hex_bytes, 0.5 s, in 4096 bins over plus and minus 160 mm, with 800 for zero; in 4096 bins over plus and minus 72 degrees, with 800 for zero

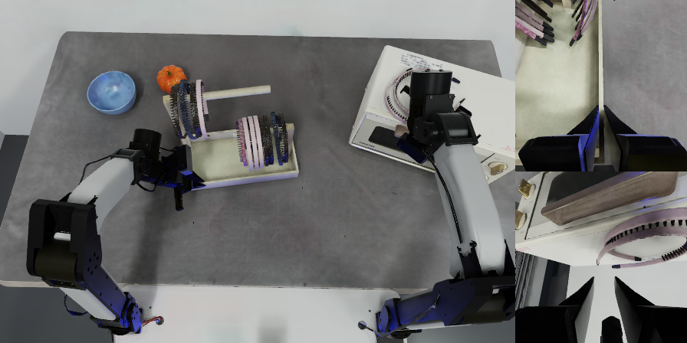R 394 661 415, 59 60 54, -69 3 72, 24. L -153 896 329, 64 77 8, 13 -1 -99, 5. Camera 929, -1 93 38, 100 1 0

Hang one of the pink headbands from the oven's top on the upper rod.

8227A39AE8357F8821BAB800800800800800800FFF
